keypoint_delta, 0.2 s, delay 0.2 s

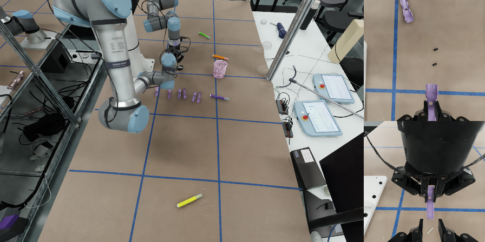R -49 913 1061, 6 76 64, 100 0 -9, 32. L -43 925 1127, 0 100 0, 100 0 -9, 16. Camera 1005, 1 83 56, 100 -1 0

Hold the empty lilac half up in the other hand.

R502504513495499501504499501 L500500500484500501516500499
